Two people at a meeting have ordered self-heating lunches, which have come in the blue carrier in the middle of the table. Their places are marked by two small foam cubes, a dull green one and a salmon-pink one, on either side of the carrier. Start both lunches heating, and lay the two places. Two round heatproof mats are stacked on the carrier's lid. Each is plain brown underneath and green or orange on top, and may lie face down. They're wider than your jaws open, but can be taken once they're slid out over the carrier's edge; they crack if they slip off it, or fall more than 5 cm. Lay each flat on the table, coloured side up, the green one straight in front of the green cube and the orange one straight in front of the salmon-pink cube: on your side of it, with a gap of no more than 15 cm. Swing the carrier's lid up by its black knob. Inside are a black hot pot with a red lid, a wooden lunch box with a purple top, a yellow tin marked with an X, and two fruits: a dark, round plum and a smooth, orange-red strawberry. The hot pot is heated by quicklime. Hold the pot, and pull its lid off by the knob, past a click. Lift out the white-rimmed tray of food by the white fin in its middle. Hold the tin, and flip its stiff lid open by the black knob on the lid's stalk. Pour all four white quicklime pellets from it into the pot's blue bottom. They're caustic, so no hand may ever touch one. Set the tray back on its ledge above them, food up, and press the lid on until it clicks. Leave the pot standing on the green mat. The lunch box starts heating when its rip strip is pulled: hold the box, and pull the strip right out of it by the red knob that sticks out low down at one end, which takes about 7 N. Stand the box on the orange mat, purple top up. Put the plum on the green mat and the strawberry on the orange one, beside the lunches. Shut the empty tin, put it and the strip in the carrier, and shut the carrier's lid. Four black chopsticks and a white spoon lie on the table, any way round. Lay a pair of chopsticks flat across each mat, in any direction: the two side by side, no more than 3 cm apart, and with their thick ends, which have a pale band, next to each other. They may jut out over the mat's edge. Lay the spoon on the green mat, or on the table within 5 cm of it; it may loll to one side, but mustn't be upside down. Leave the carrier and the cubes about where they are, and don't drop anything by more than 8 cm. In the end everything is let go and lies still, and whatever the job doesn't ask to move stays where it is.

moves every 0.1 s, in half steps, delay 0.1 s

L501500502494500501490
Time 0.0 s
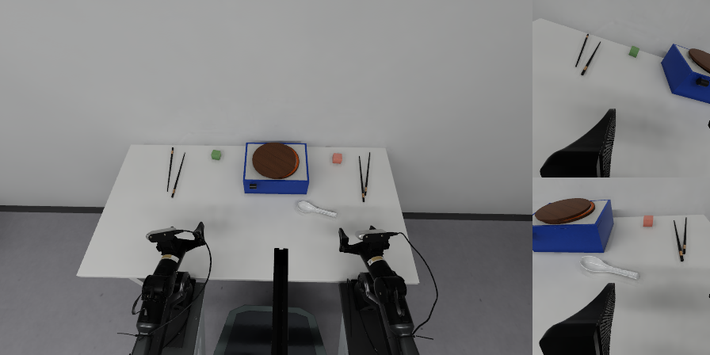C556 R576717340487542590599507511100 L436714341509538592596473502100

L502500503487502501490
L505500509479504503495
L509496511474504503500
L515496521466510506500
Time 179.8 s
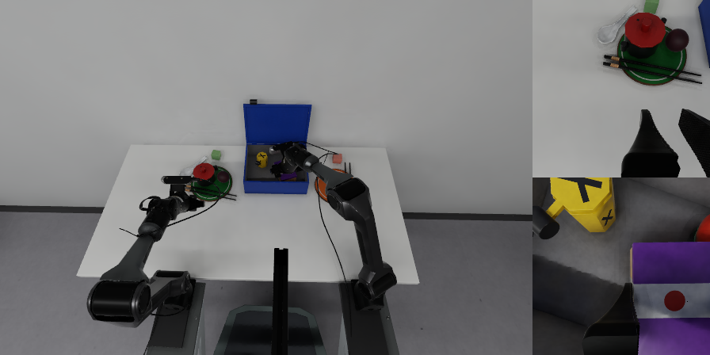C556 R521738412490595530594499533065 L434713365502581558600500496035

R497374499
R505372476505508504490
R514380452505518504490
R528404414502536503490
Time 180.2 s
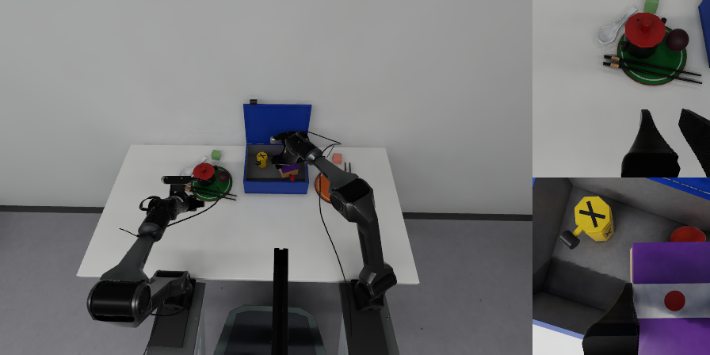C556 R523720411491594532596500529065 L434713365502581558600500496035

R541426383499548503490
R546448364498558501490
R547460359497562502490
R542504369498568501490
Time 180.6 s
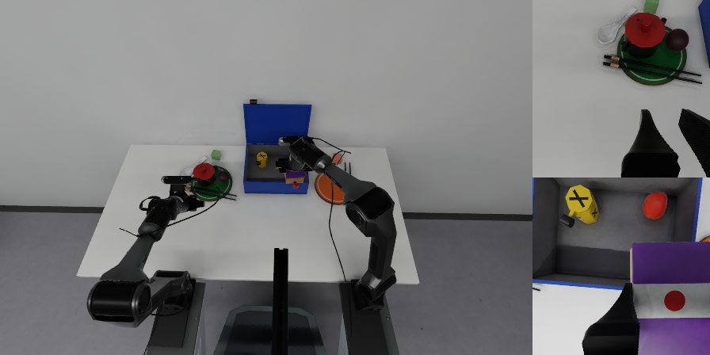C556 R529711391500595532600500500065 L434713365502581558600500496035

R538544378500572500490
R527588403502568499490
R514614425503562501490
R505614449504548502490
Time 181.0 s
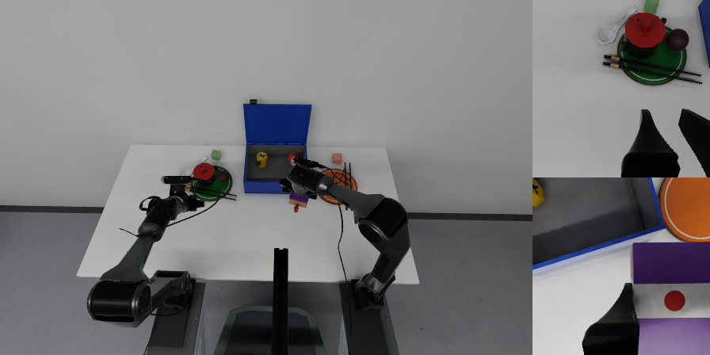C556 R534722372514595529593498462065 L434713365502581558600500496035

R499614463504540502490
R499594478503522501490
R500576488502510499490
R501554497
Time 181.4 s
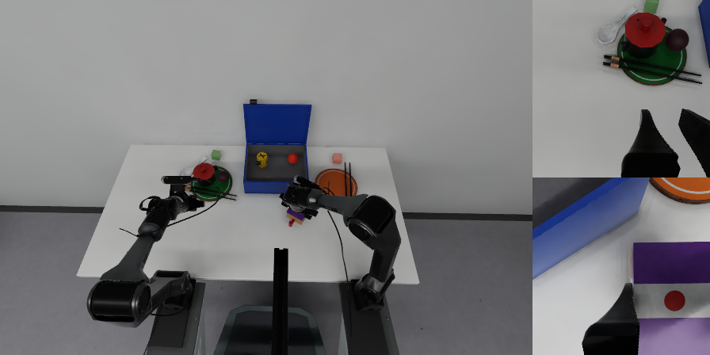C556 R534739368517595528584500446065 L434713365502581558600500496035

R502542499
R505524497
R505512497
R506504494
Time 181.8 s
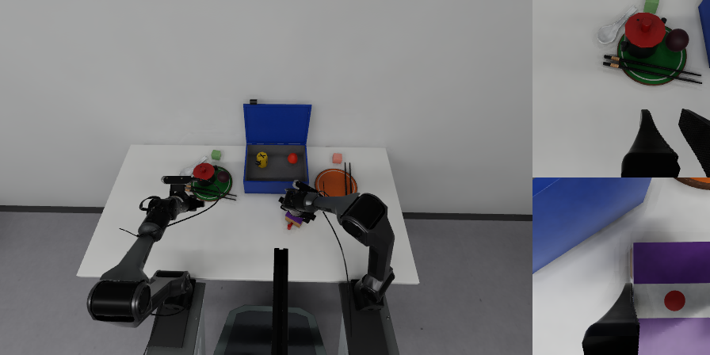C556 R533744368517595528585501447065 L434713365502581558600500496035

R506502494
R507502496
R506502494
R504502495
R505502497
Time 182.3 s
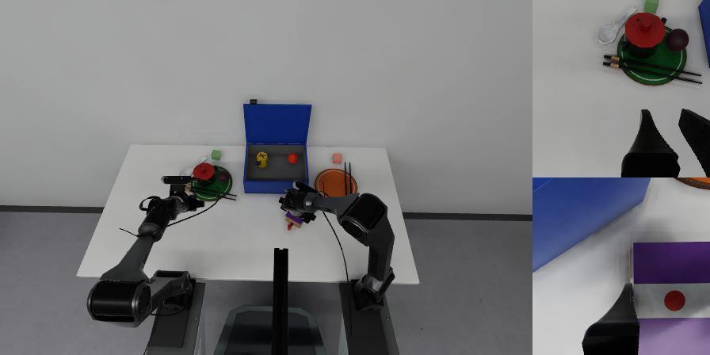C556 R534744368517594528585500447065 L434713365502581558600500496035

R503500498
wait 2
L526506494504514500500
L554514489512526500500
L594524482519544501500
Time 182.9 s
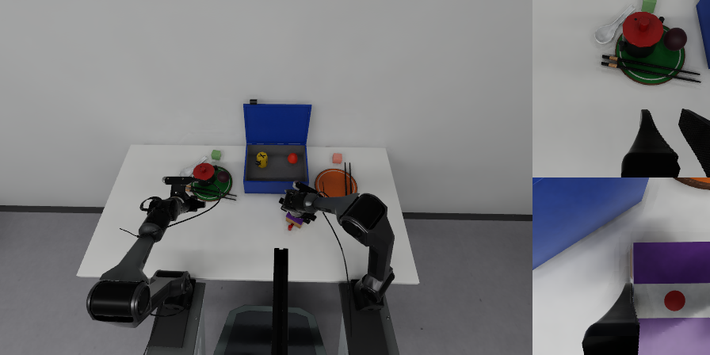C556 R534744368518594528585500447065 L438714364505581559600501490035

L620528479524554498500
L636530476524562498500
L643530474523564496500
L644534473519562496500
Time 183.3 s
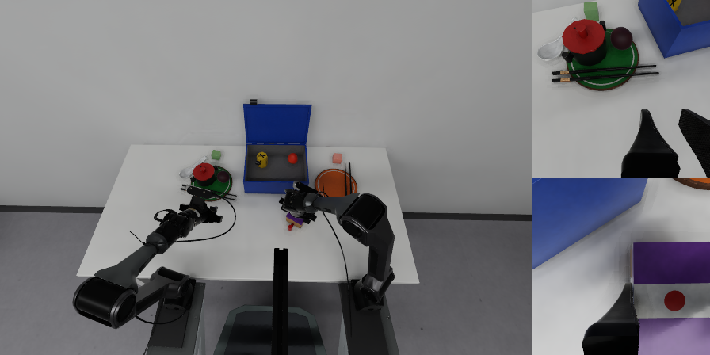C556 R534744368518594528585499447065 L459719359527572563591502458035

L646538472515560494500
L645538471512556493500
L647536470511554491500
L646536468511550487500
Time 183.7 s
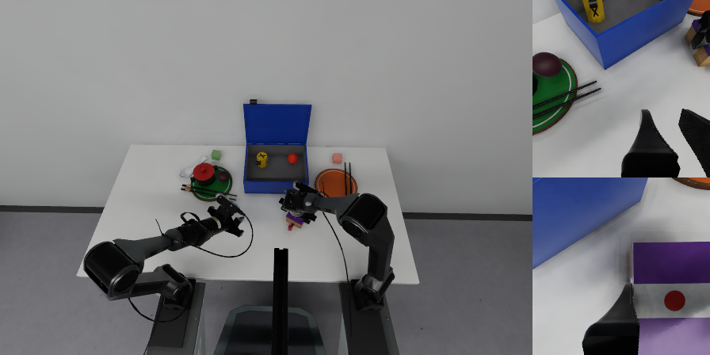C556 R534744368518594528585499447065 L482727354549568554572504431035

L648532471510546482500
L639526476509540481500
L630520480508534479500
L604516483508526482500
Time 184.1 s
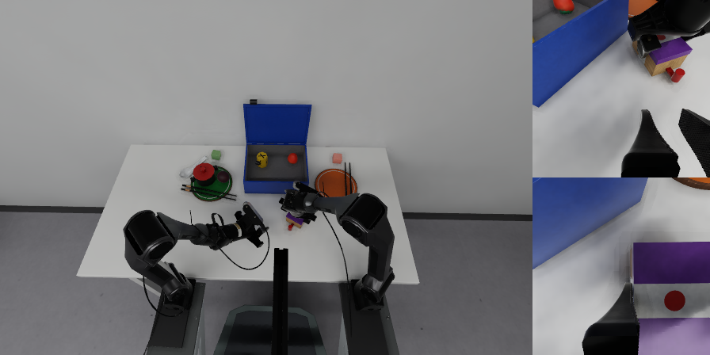C556 R534744368518594528585499447065 L504734350566562543553502415035

L584512485506520483500
L552504493503510489500
L528498500500504493500
L513496502
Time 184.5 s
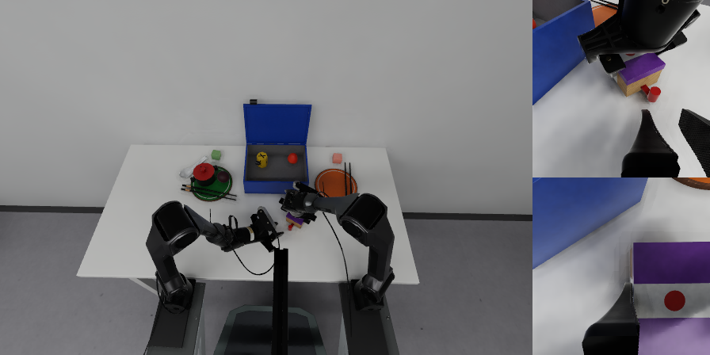C556 R534744368518594528585499447065 L514736348573556538546501411035

L506498503
L506498503
L506496503
L505496504
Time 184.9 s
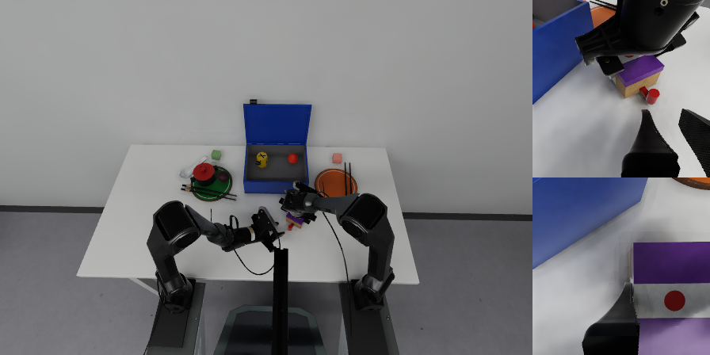C556 R534744368518594528585499447065 L514736348573556538546500411035

L504498502
hold
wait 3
L518514508502502499500
L538530517
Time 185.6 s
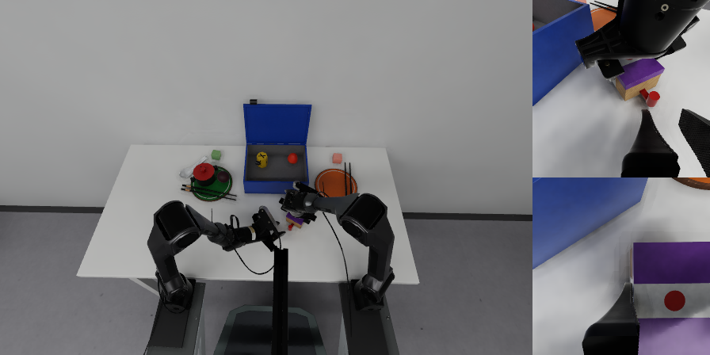C556 R534744368518594528585499447065 L515736348574556538546500411035

L547536521
L544534520503504501500
L537530520
L533528520
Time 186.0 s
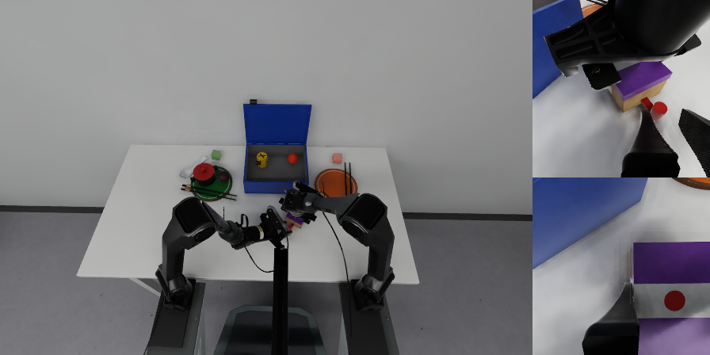C556 R534744368518594528585499447065 L523743352575555537545500410035

L520518511
L510508506
hold
hold
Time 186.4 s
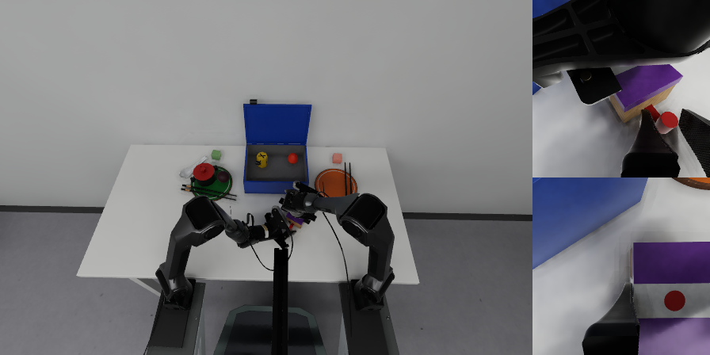C556 R534744368518594528585499447065 L526745353575556537544500410035

hold
hold
L498500501500498500465
L500500500500498500465
L500500500500500500479
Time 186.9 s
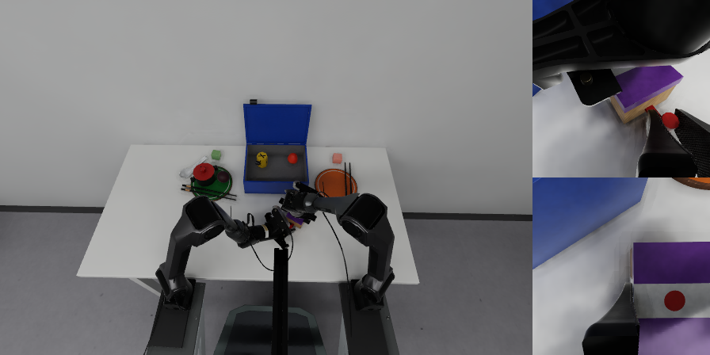C556 R534744367519594528585499447065 L526745353574555538545500411015

L501502497500502500486
L499502498500502500486
L499502498500500500486
L493502488
L485502479
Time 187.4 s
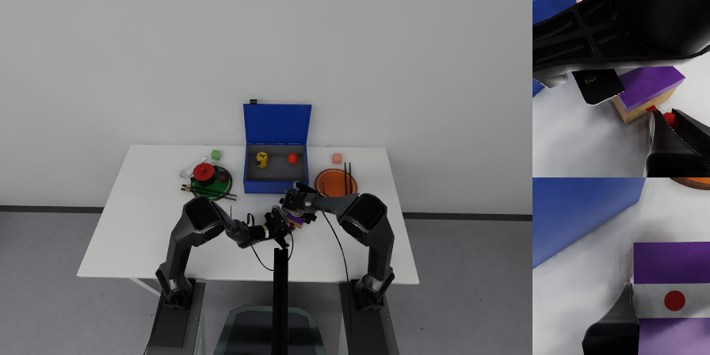C556 R534744367519594528585499447065 L526745353575555538545500411015

L479502468
L476502463
R502500503 L471502450
R509500507 L466500439
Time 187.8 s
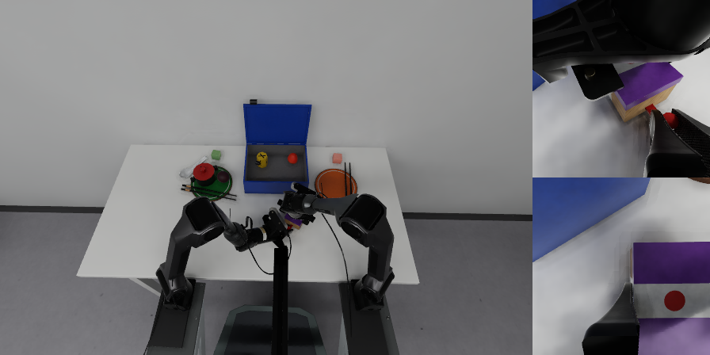C556 R531744366516595528586500449065 L523745351574554540547500412014

R515500510 L455502420499506503490
R519500509501506497490 L448502408499508503490
R509500504 L450502418
L454502430
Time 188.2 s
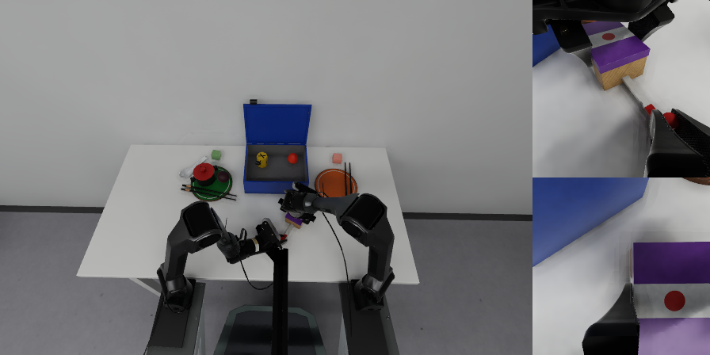C556 R533744367517595528585500447065 L516745338575554538545500411014

L469502455
L483500480
R496500493 L493494500
R497500495 L495494503
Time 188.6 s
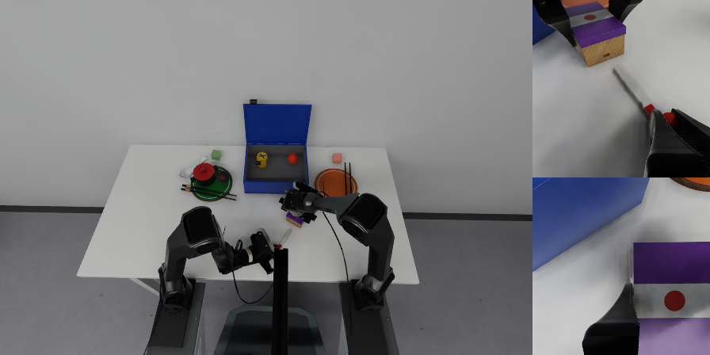C556 R534744368518594528585500447065 L513746332575556536543500410014

R497502495 L494494501
R497502495 L494494501
R498500497 L497496502
hold
